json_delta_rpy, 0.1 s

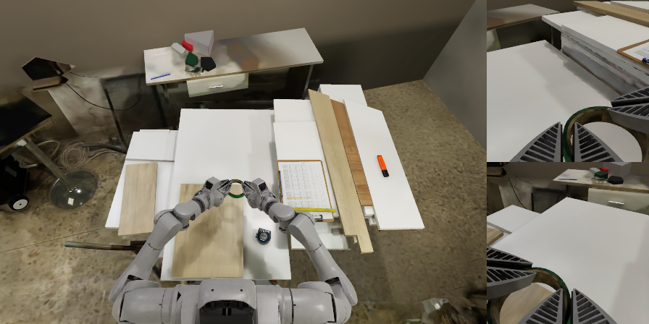R 551 -51 175, 72 43 -54, 51 -86 0, 7. L 558 22 170, 71 -47 -52, -55 -83 0, 11. Camera -107 -20 1351, 55 -2 -83, 0 -100 2

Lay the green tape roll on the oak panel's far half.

{"right": {"grip": 0.00}, "left": {"position": {"x": 0.3, "y": -0.2, "z": 0.1}, "grip": 0.00}}
